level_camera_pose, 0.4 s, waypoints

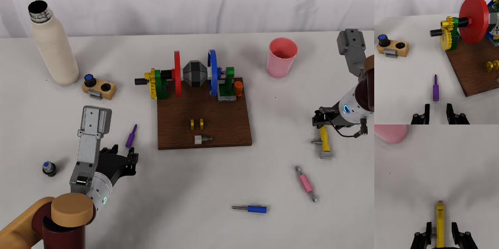R 299 730 434, 2 96 29, 100 0 -5, 31. L -131 736 373, 18 61 77, 98 -2 -21, 27. Camera 774, 0 86 51, 100 0 0
R575682358502596529600500495031 L467684343518561577598498479027

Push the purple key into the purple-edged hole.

R575682359501596529600500495032 L468689348518562577598499478028
